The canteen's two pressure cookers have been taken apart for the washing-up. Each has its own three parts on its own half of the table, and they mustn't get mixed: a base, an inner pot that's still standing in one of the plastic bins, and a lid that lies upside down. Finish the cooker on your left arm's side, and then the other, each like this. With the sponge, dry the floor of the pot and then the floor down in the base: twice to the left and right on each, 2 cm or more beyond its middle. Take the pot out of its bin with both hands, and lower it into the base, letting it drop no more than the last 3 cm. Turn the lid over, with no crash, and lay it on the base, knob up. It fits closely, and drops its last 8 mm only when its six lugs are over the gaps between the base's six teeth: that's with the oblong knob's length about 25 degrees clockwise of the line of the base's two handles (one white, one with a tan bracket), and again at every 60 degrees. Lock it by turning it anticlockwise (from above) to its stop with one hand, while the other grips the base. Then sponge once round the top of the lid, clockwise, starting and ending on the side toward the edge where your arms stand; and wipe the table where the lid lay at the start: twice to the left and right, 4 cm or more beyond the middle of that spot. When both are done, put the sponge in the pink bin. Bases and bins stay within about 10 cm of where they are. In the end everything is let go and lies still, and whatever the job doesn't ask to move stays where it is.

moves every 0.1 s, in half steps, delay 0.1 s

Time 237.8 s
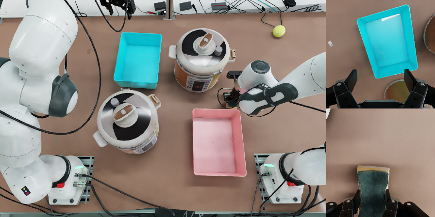C571 R593756351499600499600501502045e631596290 L453671417500600499595500467083e416614305

R508300496508482498490
R516286495510484496490
R522290491510484496490
R520300487508484496490
R514308488506484498490
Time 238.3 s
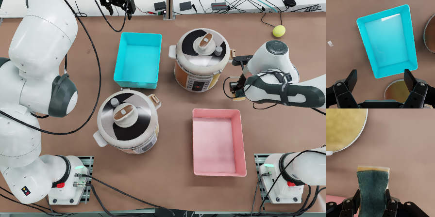C571 R592720351498600503599501513045e637590262 L454671417500600499595499467083e416614305

R498316498506484498490
R486320508506484500490
R441368532506482500490
R400416555504482498490
R368468574502484496490
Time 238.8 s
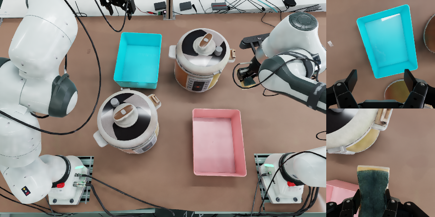C571 R585689353496599510597502525045e641590248 L454671417500600499595499467083e416614305

R349502587500484494490
R355522593498488492490
R365526600498490492490
R397522587500494494490
R424516574502498494490
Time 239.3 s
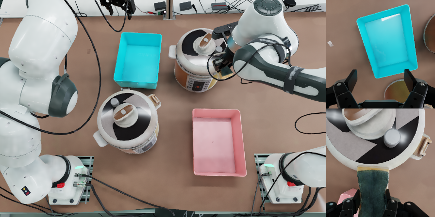C571 R559689364495599509593502535045e634589264 L454671417500600499595499467083e416614305

R458508555502500494490
R481502537504502494490
R497498526504504494490
R505496520504504492490
R507498518504504492490
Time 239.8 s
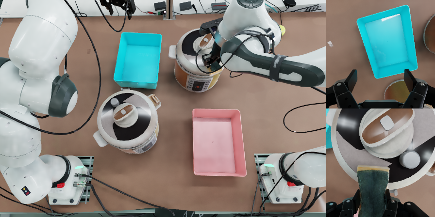C571 R553690368494599508593503537045e631591274 L454671417500600499595500467083e416614305

R507498518504504492490
R506500514502504494490
R504502512
R504504508
R504504506
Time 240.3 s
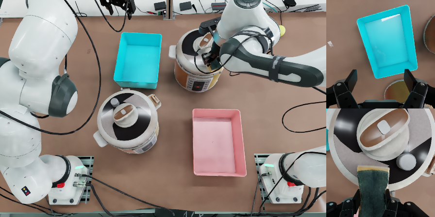C571 R553689370497599510594499535045e630591275 L454671417500600499595500467083e416614305

R504502504
hold
hold
hold
hold
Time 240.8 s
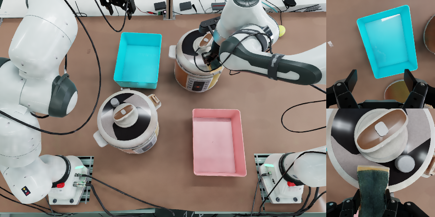C571 R554690371497599510594499535045e630591276 L454671417500600499595500467083e416614305

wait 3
R504516496
R506534494
R506546494
R504556498
R464546499504500498490
R426532498504500494490
R392520509502500492490
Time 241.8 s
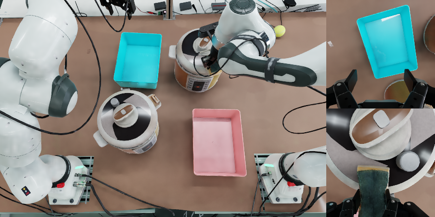C571 R553696370501599511594496535045e628592280 L454671417500600499595500467083e416614305

R369516522498500492490
R370516548492500492490
R382514574488500492490
R397512597486502492490
R408510611486502492490
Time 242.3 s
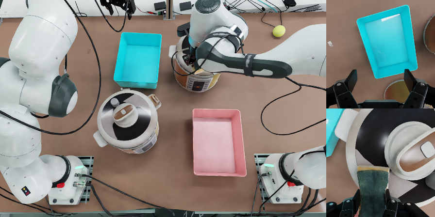C571 R534695376507599509593490536045e619600295 L454671417500600499595499467083e416614305

R422508622492502500490
R430508626498502506490
R444512624504500514490
R456514623509496518490
R478518621509494518490
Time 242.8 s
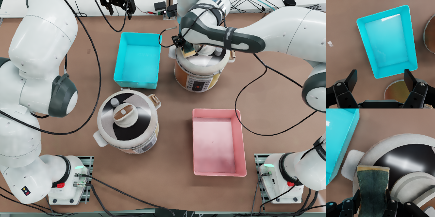C571 R526694398503600507595495532045e611614312 L454671417500600499595499467083e416614305

R496522622509492518490
R528522619507492516490
R554524614504492514490
R577526592498492512490
R588528573494492510490
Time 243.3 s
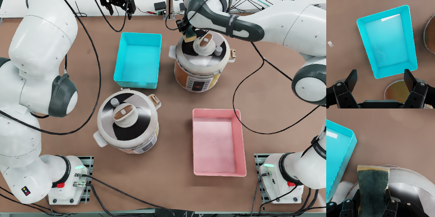C571 R533693419495599512595501532045e613620319 L454671417500600499595499467083e416614305

R592528549488494508490
R593528531486496506490
R594526503480498503490
R597522479476498501490
R592518447472502501490
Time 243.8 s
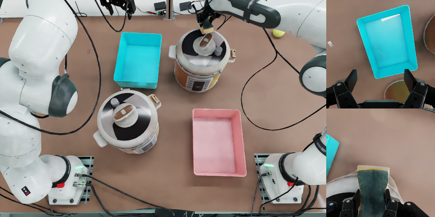C571 R554695428493600505595506530045e621619322 L454671417500600499595499467083e416614305

R591512421470506499490
R583508397480512501490
R576502380490518504490
R570502366498530504490
R573504356504542504490
